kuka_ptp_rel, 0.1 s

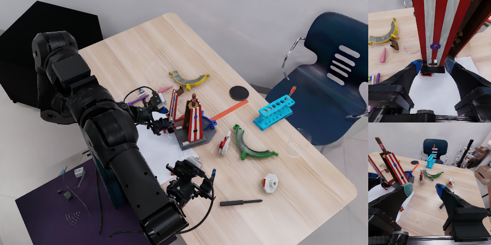R joints -2 83 -73 106 68 -19 54, 225 -228 201, 92 30 -26, 31 -95 1, 52. L joints 18 -6 26 92 -1 16 15, 272 44 94, 82 -17 -55, -21 -98 0, 52. Camera -98 -572 1094, 33 47 -82, 83 -56 1

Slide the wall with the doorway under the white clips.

R: GRIP(52.1)
L: PTP_REL {A1 -0.13, A2 0.63, A3 0.70, A4 -1.14, A5 0.43, A6 0.54, A7 -1.39}
L: GRIP(10.7)
